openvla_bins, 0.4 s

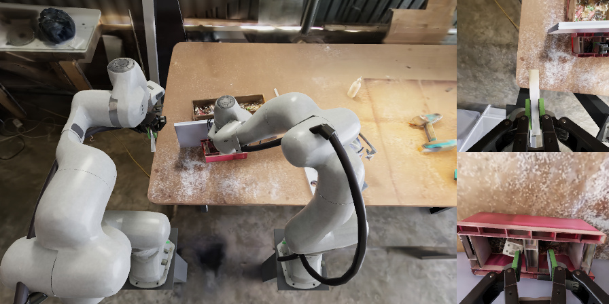R -22 -32 1326, -4 45 89, -97 20 -14, 44. L -279 -67 1026, -1 46 89, 99 -13 8, 13. Camera 1229, 2 -46 -89

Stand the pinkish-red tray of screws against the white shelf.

142 114 77 127 140 152 128 128 128 128 128 128 128 0
